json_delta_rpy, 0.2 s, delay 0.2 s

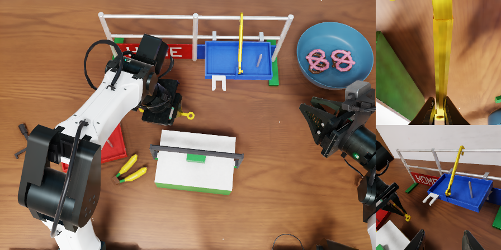R 298 -199 248, 74 62 -27, 54 -78 -31, 30. L 352 65 83, 3 -42 -91, 96 -25 15, 7. Camera 28 32 901, 33 1 -94, 1 -100 -1

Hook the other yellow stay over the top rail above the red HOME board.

{"right": {"position": {"x": 5.0, "y": 23.3, "z": 1.2}, "rotation": {"roll": 1.0, "pitch": 5.8, "yaw": 5.2}}, "left": {"position": {"x": -2.9, "y": -5.8, "z": 7.4}, "rotation": {"roll": -3.2, "pitch": -5.4, "yaw": -4.3}, "grip": 0.00}}
